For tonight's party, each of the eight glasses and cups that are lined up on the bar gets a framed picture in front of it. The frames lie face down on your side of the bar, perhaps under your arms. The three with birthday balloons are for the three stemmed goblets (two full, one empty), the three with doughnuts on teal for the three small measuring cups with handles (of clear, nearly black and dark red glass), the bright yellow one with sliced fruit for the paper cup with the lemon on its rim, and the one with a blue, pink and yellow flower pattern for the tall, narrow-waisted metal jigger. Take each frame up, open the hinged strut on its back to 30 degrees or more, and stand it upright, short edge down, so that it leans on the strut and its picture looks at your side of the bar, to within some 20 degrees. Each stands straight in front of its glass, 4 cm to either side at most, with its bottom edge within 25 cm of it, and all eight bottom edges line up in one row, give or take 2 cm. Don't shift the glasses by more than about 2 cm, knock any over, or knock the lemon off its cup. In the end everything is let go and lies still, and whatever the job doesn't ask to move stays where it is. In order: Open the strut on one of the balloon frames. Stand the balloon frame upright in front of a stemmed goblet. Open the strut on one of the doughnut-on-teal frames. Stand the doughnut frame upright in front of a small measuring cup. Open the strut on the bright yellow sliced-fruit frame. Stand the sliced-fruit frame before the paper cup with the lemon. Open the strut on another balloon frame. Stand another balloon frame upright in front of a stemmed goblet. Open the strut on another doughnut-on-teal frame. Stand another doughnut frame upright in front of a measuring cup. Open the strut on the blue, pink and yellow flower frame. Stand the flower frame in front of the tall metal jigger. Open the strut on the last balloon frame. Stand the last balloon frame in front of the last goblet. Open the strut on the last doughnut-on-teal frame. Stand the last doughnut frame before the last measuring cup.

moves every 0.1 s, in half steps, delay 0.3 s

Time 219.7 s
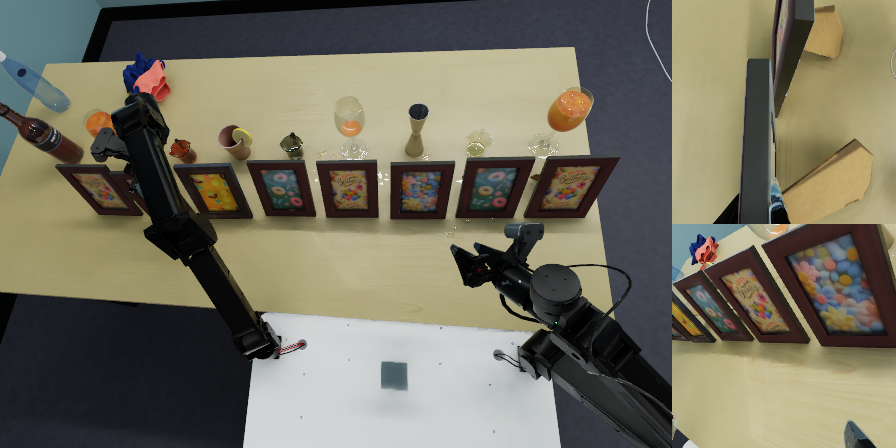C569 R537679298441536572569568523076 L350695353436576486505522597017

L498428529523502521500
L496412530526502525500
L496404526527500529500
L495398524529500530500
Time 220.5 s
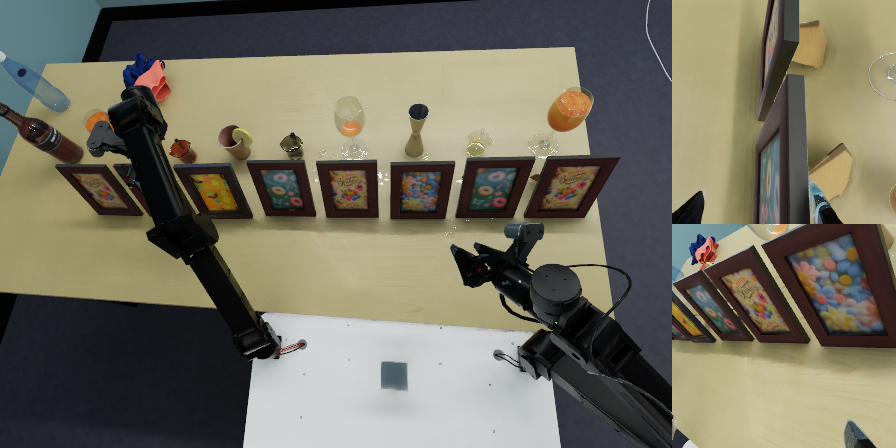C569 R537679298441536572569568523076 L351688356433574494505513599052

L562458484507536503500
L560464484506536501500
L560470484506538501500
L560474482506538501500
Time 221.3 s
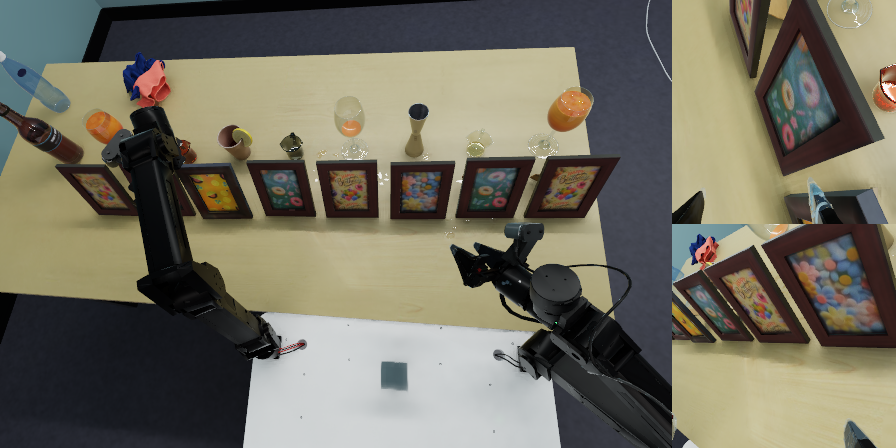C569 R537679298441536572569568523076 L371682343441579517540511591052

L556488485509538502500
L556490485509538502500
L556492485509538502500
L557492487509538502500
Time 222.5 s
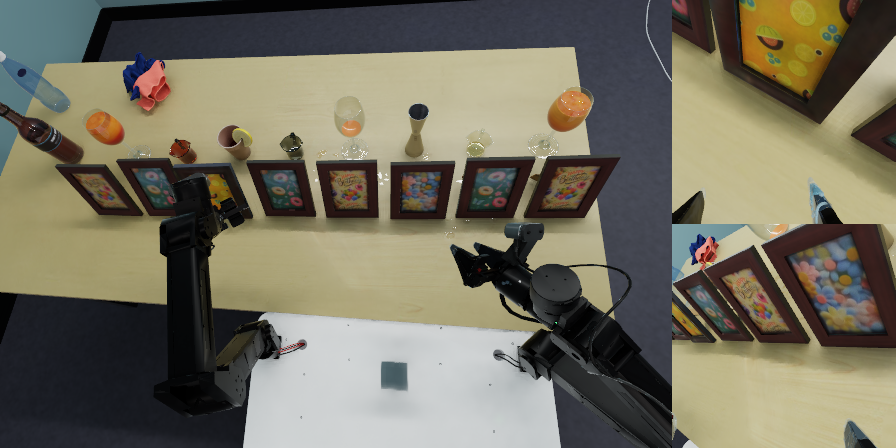C569 R537679298441536572569568523076 L405695322475588541589505545052

L536490496511526504500
L520484506511516504500
L516484507511512504500
L515486505513512503500
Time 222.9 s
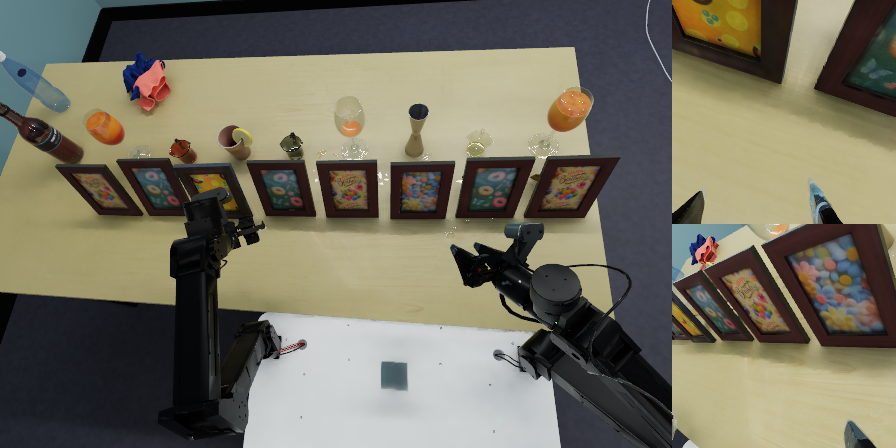C569 R537679298441536572569568523076 L415699316487588545596501526052

L515486505513514503500
L512482509511512504500
L512482509511512504500
L512482508511510504500
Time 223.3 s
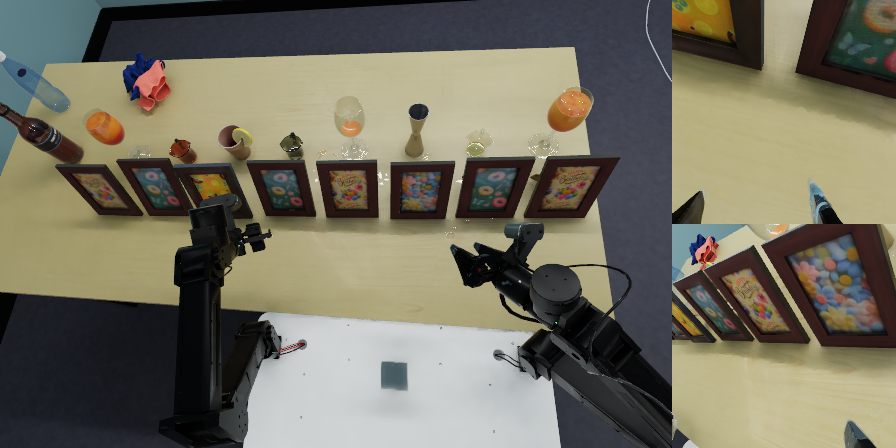C569 R537679298441536572569568523076 L418700314492589545598499519052

L512484508511510504500
L510484510513510503500
L507480513513508503500
L502478516513504505500
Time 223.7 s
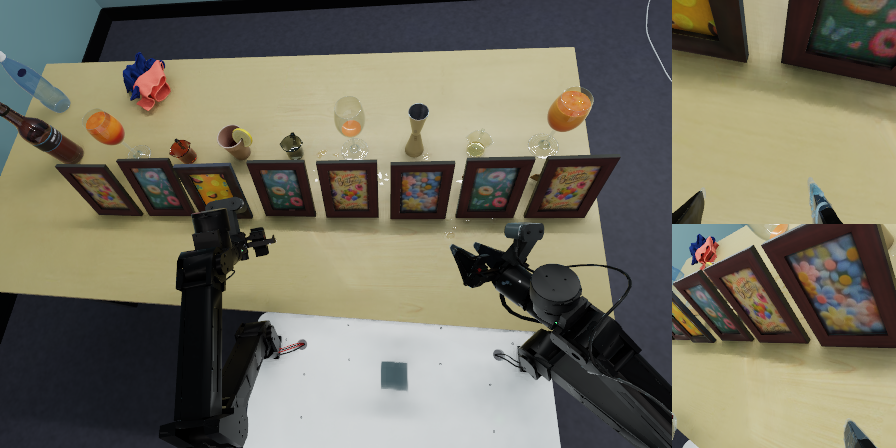C569 R537679298441536572569568523076 L421701312495589546599499514052

L500476518512504506500
L498476519512502506500
L498476519513502505500
L498474519513502505500
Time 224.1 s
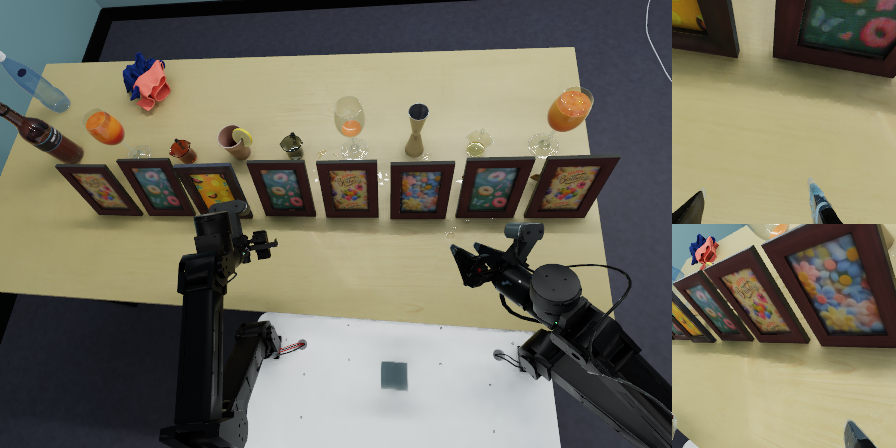C569 R537679298441536572569568523076 L422702311497589546599498511052

L497480515511502504500
L498488509507502503500
L499494504
L499496504
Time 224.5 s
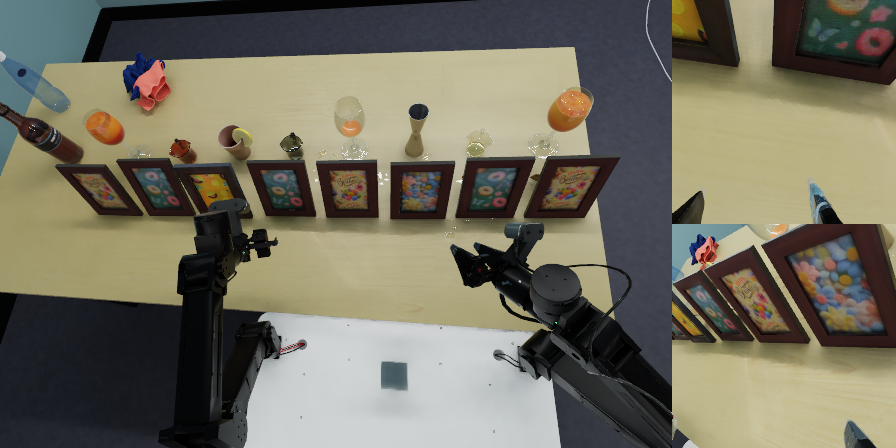C569 R537679298441536572569568523076 L422700312496587549599499510052

hold
hold
hold
hold
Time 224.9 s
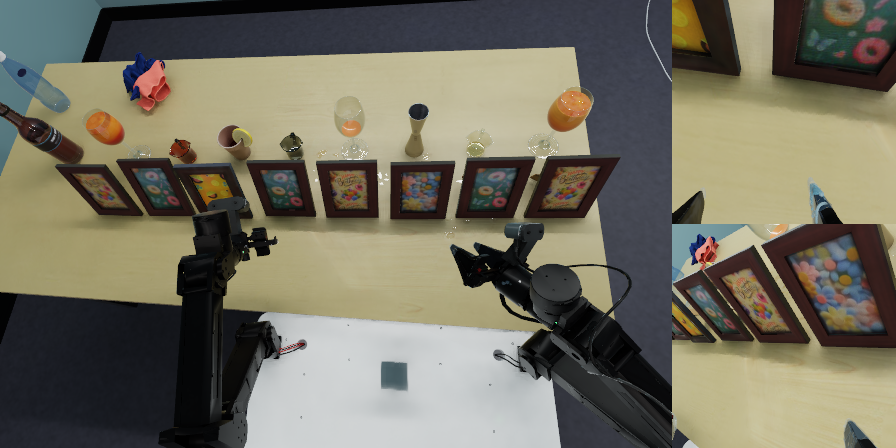C569 R537679298441536572569568523076 L422699313496586550600499509052

hold
hold
hold
hold
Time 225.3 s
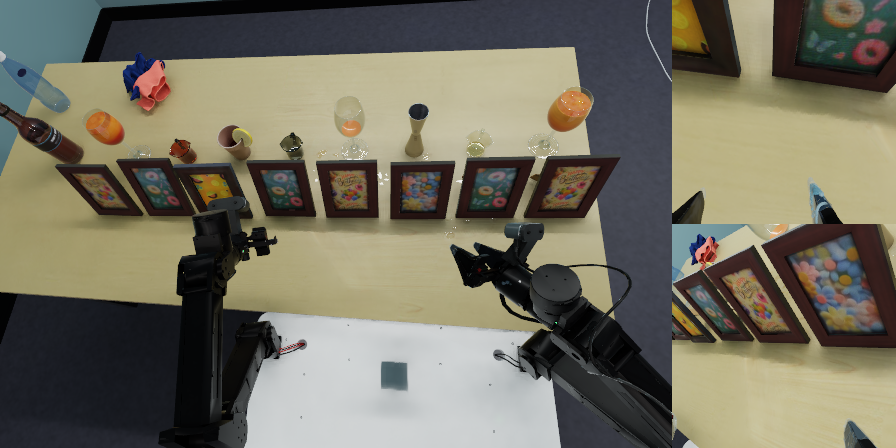C569 R537679298441536572569568523076 L422699313496586550600499509052

hold
hold
hold
hold
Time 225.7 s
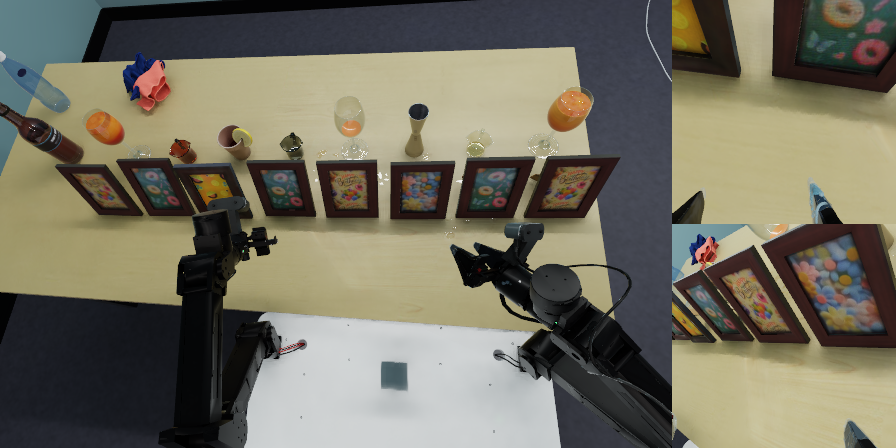C569 R537679298441536572569568523076 L422699313496586550600499509052

hold
hold
hold
hold
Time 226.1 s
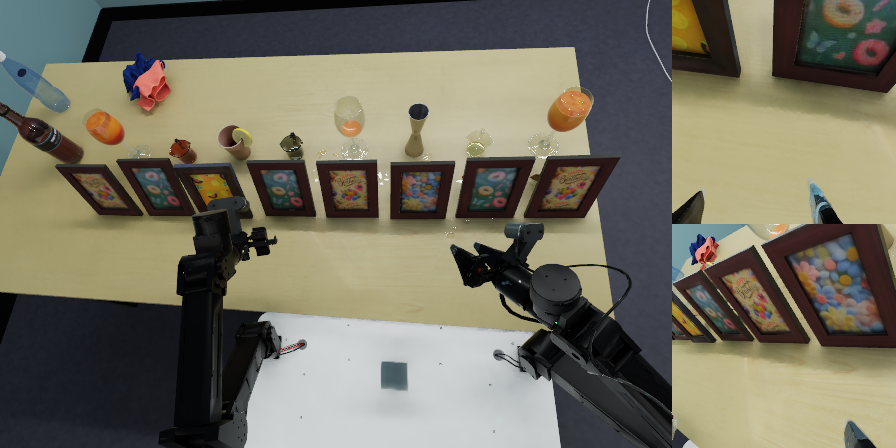C569 R537679298441536572569568523076 L422699313496586550600499509052

done
